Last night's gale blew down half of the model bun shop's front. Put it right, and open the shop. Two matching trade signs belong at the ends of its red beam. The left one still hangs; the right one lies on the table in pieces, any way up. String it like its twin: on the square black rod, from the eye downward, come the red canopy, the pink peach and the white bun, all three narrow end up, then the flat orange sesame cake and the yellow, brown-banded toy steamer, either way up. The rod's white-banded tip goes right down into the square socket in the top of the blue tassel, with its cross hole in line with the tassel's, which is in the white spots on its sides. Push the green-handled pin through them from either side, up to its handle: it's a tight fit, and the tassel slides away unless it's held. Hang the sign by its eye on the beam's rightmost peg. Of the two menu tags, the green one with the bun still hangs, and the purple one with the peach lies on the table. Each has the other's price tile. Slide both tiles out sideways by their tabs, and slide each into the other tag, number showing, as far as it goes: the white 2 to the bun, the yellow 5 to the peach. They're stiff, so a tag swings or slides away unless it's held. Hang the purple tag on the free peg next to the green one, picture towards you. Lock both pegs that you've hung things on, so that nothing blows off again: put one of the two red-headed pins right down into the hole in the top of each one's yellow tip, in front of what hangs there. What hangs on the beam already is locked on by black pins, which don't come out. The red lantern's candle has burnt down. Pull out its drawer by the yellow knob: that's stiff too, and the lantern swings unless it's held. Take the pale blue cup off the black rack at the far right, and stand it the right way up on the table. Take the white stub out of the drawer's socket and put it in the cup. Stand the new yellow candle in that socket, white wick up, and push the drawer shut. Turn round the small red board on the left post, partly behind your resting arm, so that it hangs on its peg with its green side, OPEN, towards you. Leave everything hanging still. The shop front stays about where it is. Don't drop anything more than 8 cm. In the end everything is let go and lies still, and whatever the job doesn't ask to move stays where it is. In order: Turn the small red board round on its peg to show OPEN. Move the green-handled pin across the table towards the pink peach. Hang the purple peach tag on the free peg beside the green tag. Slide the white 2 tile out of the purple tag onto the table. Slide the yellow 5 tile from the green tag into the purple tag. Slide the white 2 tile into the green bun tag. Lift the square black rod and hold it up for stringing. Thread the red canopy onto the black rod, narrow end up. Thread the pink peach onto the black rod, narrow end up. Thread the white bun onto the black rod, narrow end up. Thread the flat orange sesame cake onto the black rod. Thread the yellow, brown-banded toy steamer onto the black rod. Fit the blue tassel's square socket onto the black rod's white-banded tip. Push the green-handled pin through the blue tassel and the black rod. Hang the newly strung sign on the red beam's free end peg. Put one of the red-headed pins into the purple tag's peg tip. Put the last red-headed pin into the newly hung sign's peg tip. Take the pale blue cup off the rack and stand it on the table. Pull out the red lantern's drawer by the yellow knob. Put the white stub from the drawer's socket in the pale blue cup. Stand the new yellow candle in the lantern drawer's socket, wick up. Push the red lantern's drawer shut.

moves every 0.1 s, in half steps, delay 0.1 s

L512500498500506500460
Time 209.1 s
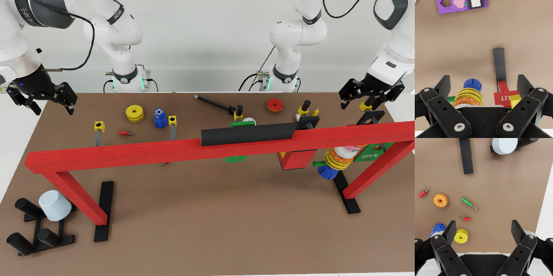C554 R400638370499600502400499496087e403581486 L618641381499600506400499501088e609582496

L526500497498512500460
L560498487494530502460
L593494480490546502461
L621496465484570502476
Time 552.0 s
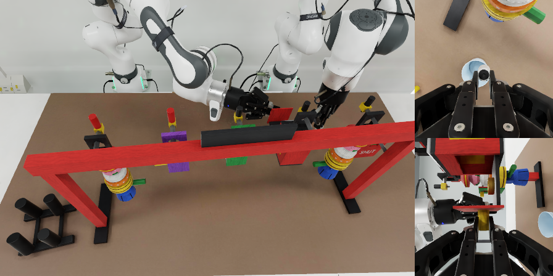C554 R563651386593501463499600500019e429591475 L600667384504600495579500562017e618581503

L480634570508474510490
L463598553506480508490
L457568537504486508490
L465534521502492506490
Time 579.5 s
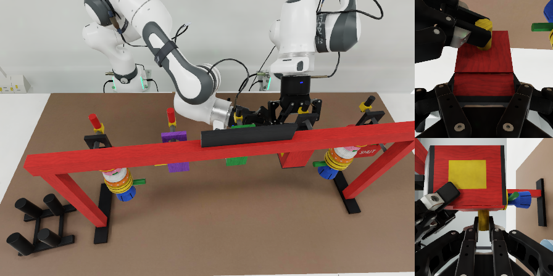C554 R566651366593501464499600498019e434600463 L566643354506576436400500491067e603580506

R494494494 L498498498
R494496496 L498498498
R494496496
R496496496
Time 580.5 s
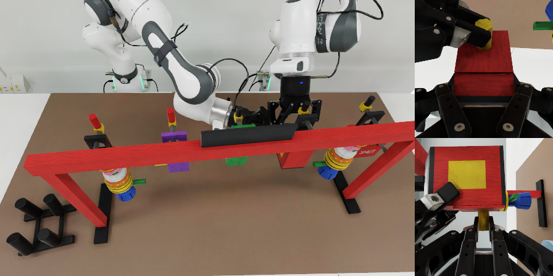C554 R565650366593501463499600499019e434600463 L566643353506576436400499491067e603580505

R498498500500500500518
R500500504498500500509 L504500500
R506500510 L506500500500502496520
R508502512 L506500502500502496520
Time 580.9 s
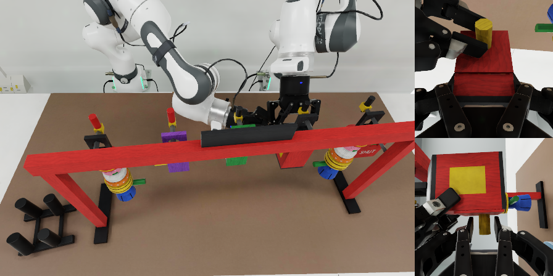C554 R564650364592500462500600501037e434600463 L565643353505577436401497489067e603580505

R508502512 L506500502500502496520
R506502508 L506500500500502496514
R502504512 L512496502
R500504518 L514490504500502494500
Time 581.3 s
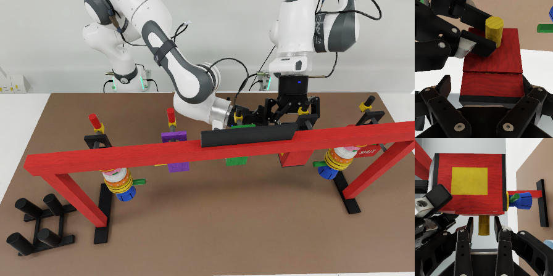C554 R565650365593500462500600501037e434599463 L564643354505577436401497490087e602580505

R495504534 L512478516
R489504552 L511464528
R464500567506500506500 L513444544502504494500
R440498579514502510500 L515432558502506492500
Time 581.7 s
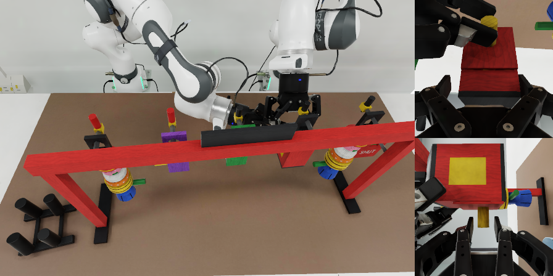C554 R565650369593500462500600501037e433598465 L564640355505576436400499491087e603580507

R396490578528508517540 L526418575508520484500
R358486575542514521540 L540410587513530476500
R322480572551518525540 L562408602519550462500
R304480573557520529534 L579408612523566453500
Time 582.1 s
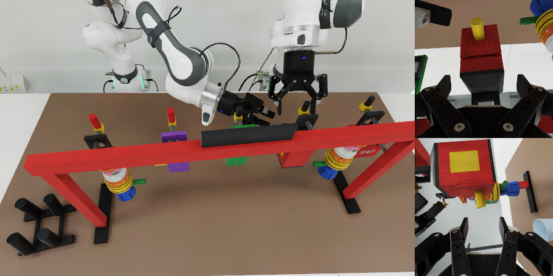C554 R554650377590512459493599514059e427589476 L567629364505578438400508502087e605580516

R304482571555522529521 L591426624527582447500
R351490558541518523507 L568456592521562462500
R361494555537518523500 L570472596523568461500
R397504540528514517500 L542492565515548474500
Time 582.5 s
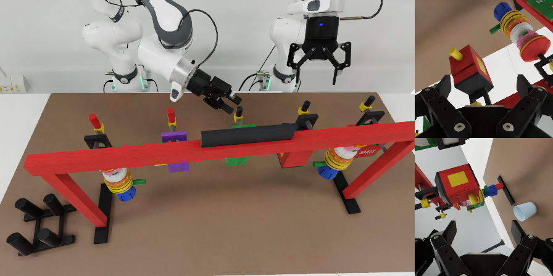C554 R529646386583534456484590540087e417580497 L579617380505584446412530538087e611581528

R385502535534518519500 L554506583521564466500
R403500526526516515500 L538510563515548478500
R383494529532520519500 L558516587521566470500
R399490528526518517500 L542514569514548480500
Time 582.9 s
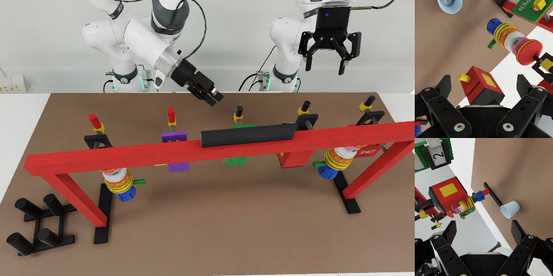C554 R515646390577547456481582555087e412579509 L587616389506588453433538564087e616582534

R377486537532522519500 L558530589519566474500
R401488534524518515500 L540526569512548482500
R373488541530524519500 L558540589517564476500
R347486548535532523500 L568562600519576472500
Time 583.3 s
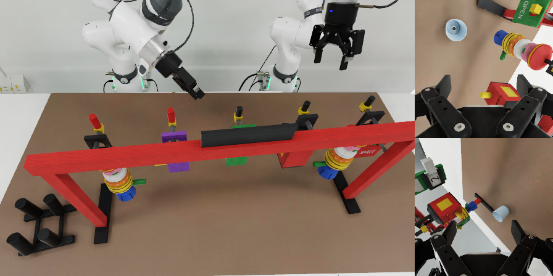C554 R499645394567560457482570569087e408580523 L594619400504592462463537585087e623585540

R319484556541540529500 L581582614521590468500
R300480561541548531500 L577594608519584472500
R294478563541552535500 L568600600515576478500
R294480563537556537500 L546584577508556484500e556550563
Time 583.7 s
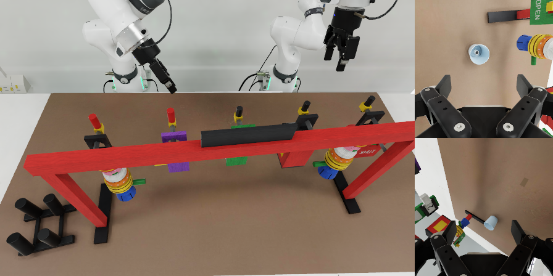C554 R474643402551577462488550586087e409585539 L606631415503596473507527596087e630590547

R295480559535558537500 L533566557504540488500e541542551
R295480555531560539500 L519538534500524492500
R295478551529560539500 L514518518498512494500
R313476545525556537500 L510506508496506496500
